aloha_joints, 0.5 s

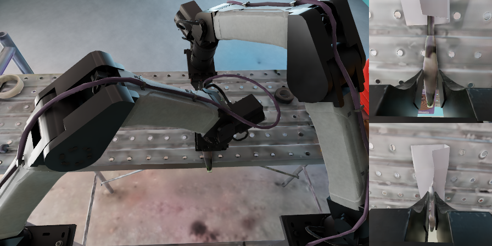R joints 33 134 109 -47 9 28, 425 -69 78, 35 4 -94, 6 -100 -2, 8. L joints -66 137 98 -37 -31 -62, 255 -85 20, 56 2 -83, 2 -100 -2, 28. Camera -82 2 598, 58 -4 -81, -4 -100 1
[-1.147, 2.385, 1.718, -0.654, -0.545, -1.089, 0.32, 0.568, 2.338, 1.911, -0.823, 0.154, 0.488, 0.10]

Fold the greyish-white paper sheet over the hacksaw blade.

[-1.147, 2.385, 1.718, -0.654, -0.544, -1.089, 0.00, 0.615, 2.437, 1.959, -0.790, 0.203, 0.573, 0.00]
